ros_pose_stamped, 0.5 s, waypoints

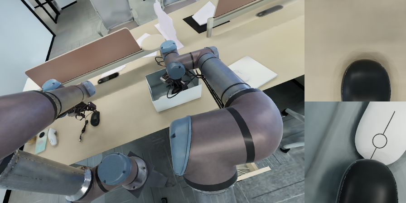R 543 274 295, -5 -11 -99, 37 92 -12, 59. L 144 729 326, 0 -1 -100, -69 72 0, 82. Camera 88 -1 1012, 35 45 -82, 49 -84 -25
right_pose: {position: {x: 0.5429, y: 0.2741, z: 0.2949}, orientation: {x: -0.191, y: -0.980, z: 0.061, w: 0.012}}
right_gripper: {position: 0.0591}
left_pose: {position: {x: 0.1439, y: 0.7289, z: 0.3258}, orientation: {x: 0.372, y: -0.928, z: 0.003, w: 0.001}}
left_gripper: {position: 0.0817}

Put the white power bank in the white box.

right_pose: {position: {x: 0.5425, y: 0.2736, z: 0.2917}, orientation: {x: -0.191, y: -0.980, z: 0.061, w: 0.012}}
right_gripper: {position: 0.0727}
left_pose: {position: {x: 0.1437, y: 0.7289, z: 0.3257}, orientation: {x: 0.372, y: -0.928, z: 0.002, w: 0.001}}
left_gripper: {position: 0.0818}
